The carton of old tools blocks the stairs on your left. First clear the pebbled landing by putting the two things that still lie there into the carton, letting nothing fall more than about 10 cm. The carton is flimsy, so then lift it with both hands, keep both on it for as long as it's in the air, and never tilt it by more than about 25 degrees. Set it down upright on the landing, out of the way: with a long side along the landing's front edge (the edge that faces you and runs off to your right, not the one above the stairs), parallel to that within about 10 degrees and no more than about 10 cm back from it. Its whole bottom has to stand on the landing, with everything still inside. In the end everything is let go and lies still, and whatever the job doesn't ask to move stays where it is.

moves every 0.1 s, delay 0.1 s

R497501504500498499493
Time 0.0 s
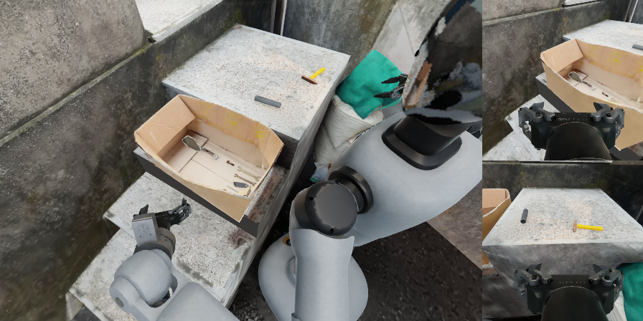C555 R639661452433557548557499582103e712626330 L440660326481558579598503522101e525630211

R495503508500496497494
R489507519501490494489e512477541
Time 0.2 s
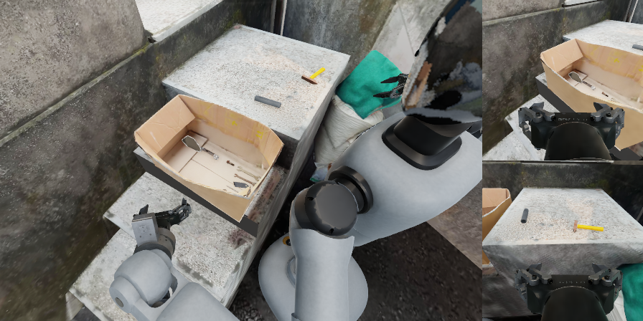C555 R638661453433558547556498583099e713625333 L440660326481558579598503522101e525630211

R483510527501486491492e513470559
R479513534500483488489
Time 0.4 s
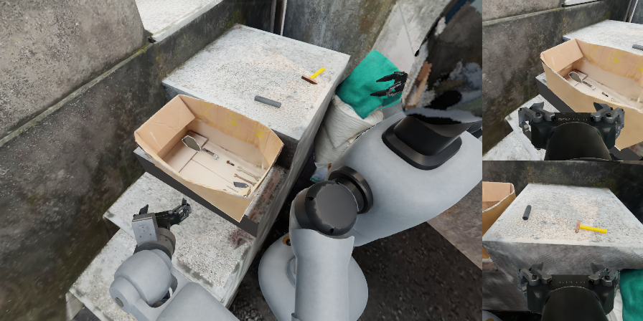C555 R635663457432561542549495587093e715621342 L440660326481558579598503522101e525630211

R476513539501480487492
R474511542501480486489
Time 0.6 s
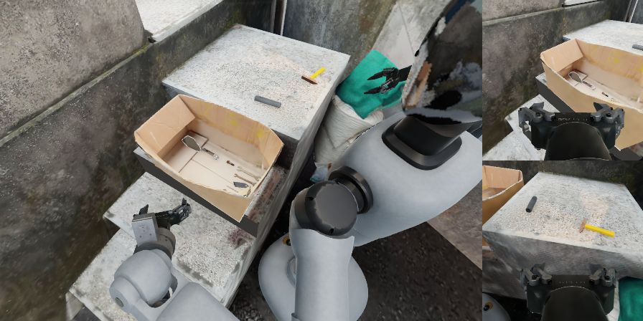C555 R631666464433567533536491593087e716616357 L440660326481558579598503522101e525630211

R474510542501481486492
R473508541501481486489
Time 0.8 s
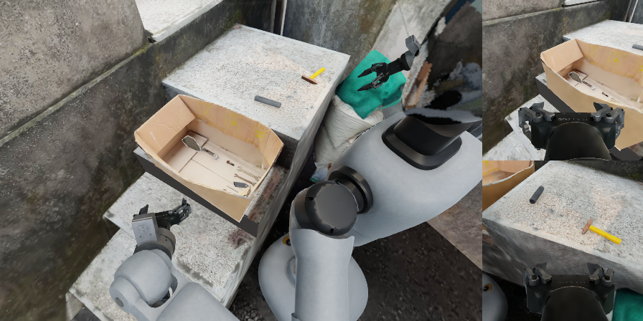C555 R626668472437574523521487597081e714613375 L440660326481558579598503522101e525630211

R474508541501481486492
R474506540502482486489
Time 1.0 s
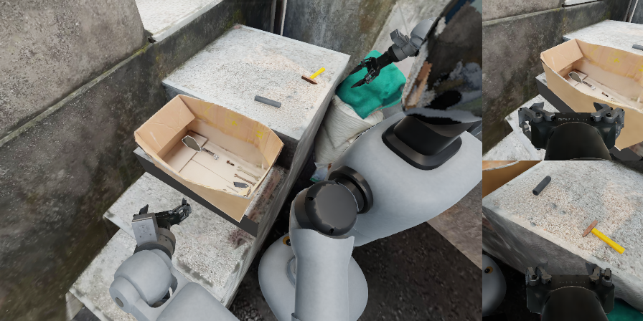C555 R620670479442580515505485599075e709612391 L440660326481558579598503522101e525630211

R474505538502482485493
R474503536501482485489
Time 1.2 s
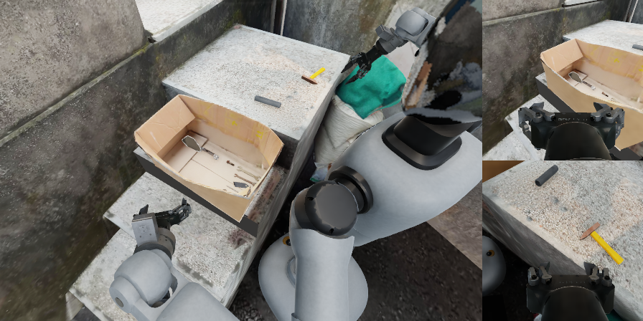C555 R616672487450586508489484598069e700611405 L440660326481558579598503522101e525630211

R472500537502483485492
R474500535502484484489e441478548
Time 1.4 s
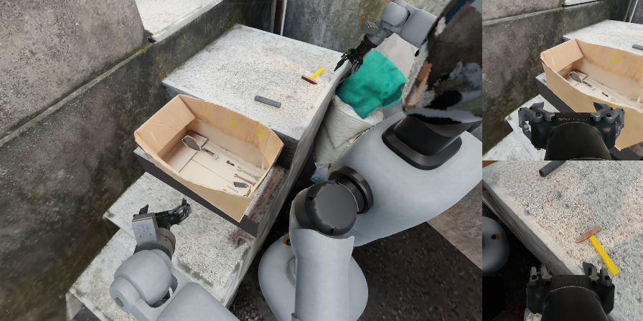C555 R611673494459591503474486596063e690609417 L440660326481558579598503522101e525630211

R475501532502483484492e437473542
R478499533503483483490
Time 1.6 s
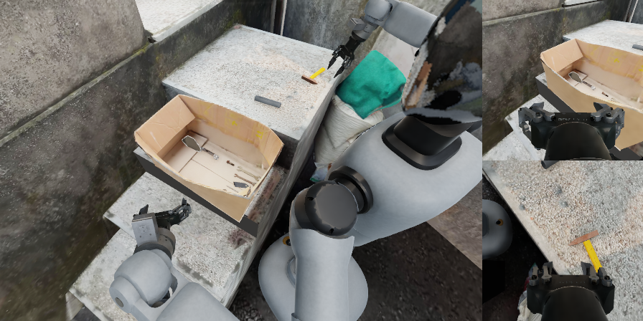C555 R605673500470595499461488591057e678606427 L440660326481558579598503522101e525630211

R479500532503484483494
R479499527503486485500
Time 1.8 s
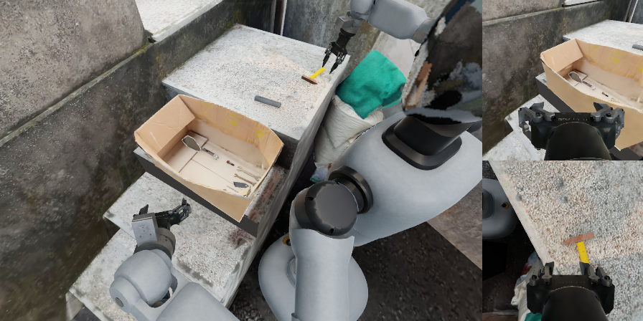C555 R601674506482598498448492585051e664601434 L440660326481558579598503522101e525630211

R483499524503488486500
R490498517502492490500
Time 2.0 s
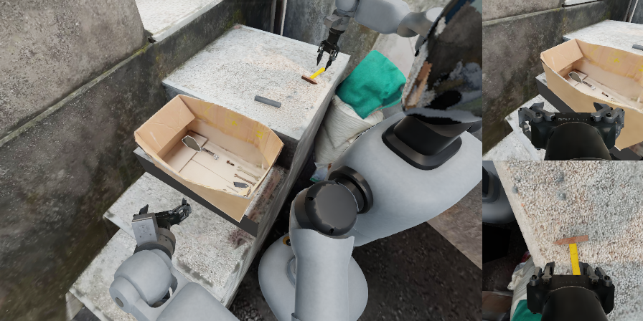C555 R596674511492600498438497579050e651597438 L440660326481558579598503522101e525630211

R495498512502495494500
R501498507501498497500
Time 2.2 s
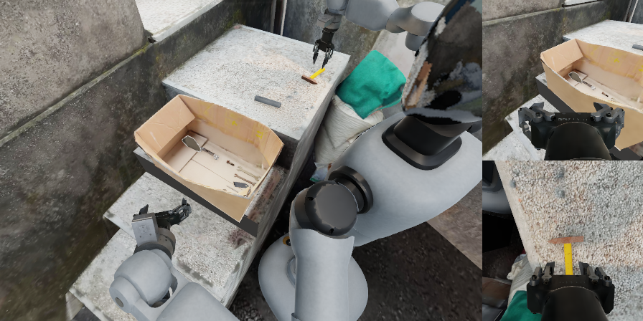C555 R594674513498600499434500575050e643594439 L440660326481558579598503522101e525630211

R501499503
hold
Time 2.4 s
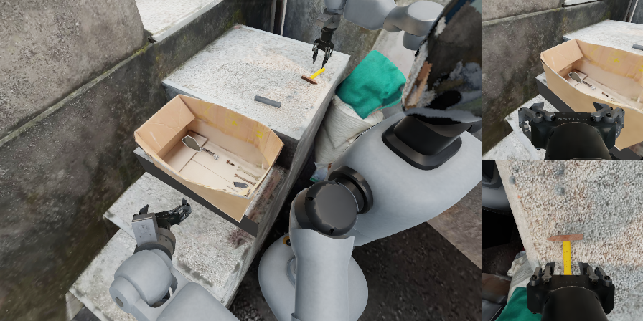C555 R594674514500600499433500574050e641594440 L440660326481558579598503522101e525630211

hold
hold
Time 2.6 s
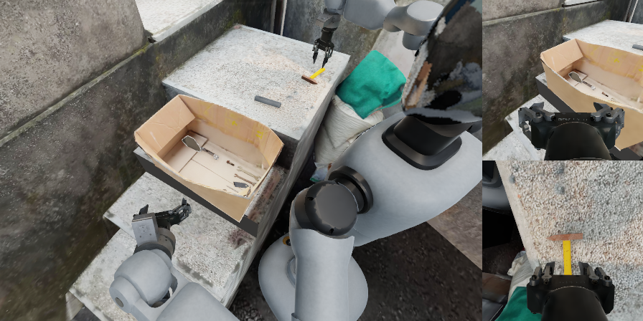C555 R594674515500600500433501575050e641594440 L440660326481558579598503522101e525630211

hold
R498503499
R498507499500499500500
R496518497500497500500
R495528495500495500500e498500500
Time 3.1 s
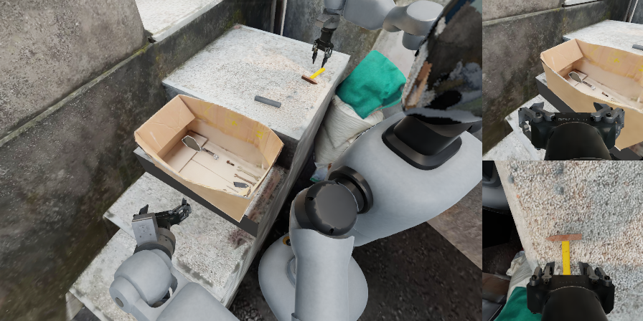C555 R593676515499600500432499573050e640594440 L440660326481558579598503522101e525630211

R497530494499495499500e496499500
R500525496500497498500
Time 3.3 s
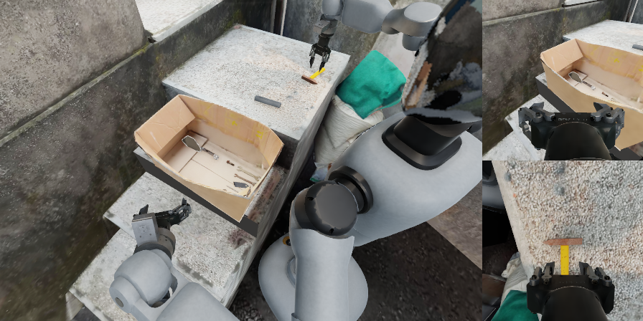C555 R592681514499600500430500572050e640594440 L440660326481558579598503522101e525630211

R496518496
R499516495
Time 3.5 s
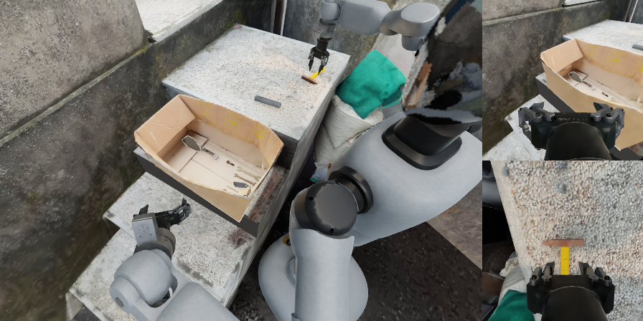C555 R591685514500600500429499570050e639594440 L440660326481558579598503522101e525630211

R500513497
R501512498e496496500
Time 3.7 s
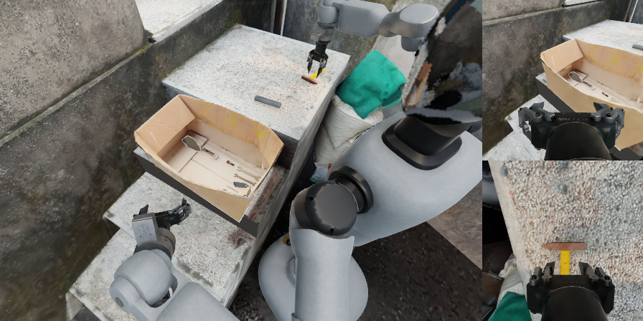C555 R590687513500600500429499570050e639595440 L440660326481558579598503522101e525630211

R501510497500500499485e495493499
R502504499500499499485
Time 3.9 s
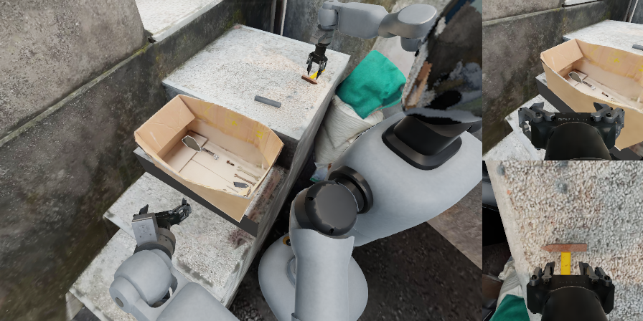C555 R591689513499600500429500570047e639595440 L440660326481558579598503522101e525630211

R500502498500499500460
R499502499500500500463
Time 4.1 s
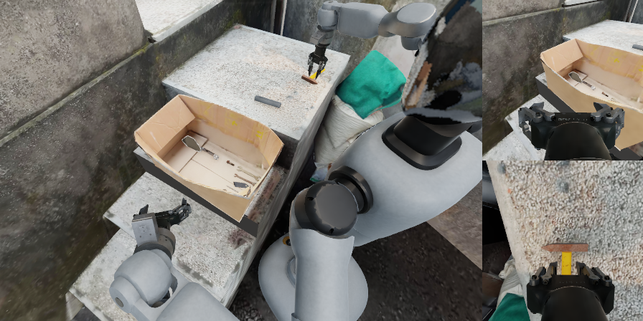C555 R591690512500600500428500570032e638594440 L440660326481558579598503522101e525630211

R500502499500500500475
R501502499500500500481e497497500
